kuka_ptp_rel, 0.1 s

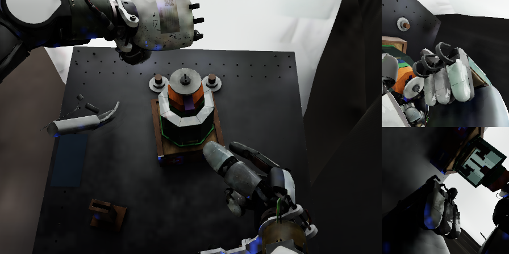R joints -34 -70 32 -75 -77 157, 420 -75 121, 92 28 26, -37 51 78, 68, tips 37 118 69, 41 24 77, 23 74 2, 36 73 -13, 47 71 -29. L joints 0 -81 98 119 -40 -14, 582 23 196, 9 -12 -99, 35 -93 14, 37, tips 34 -102 78, 32 -38 80, 25 -73 17, 41 -70 5, 56 -67 -8. Camera 165 -14 701, 46 -1 -89, -2 -100 0

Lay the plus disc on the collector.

R: GRIP(73.3)
L: PTP_REL {A1 1.06, A2 -0.89, A3 1.49, A4 -0.28, A5 0.88, A6 -0.31}
L: GRIP(34.0)
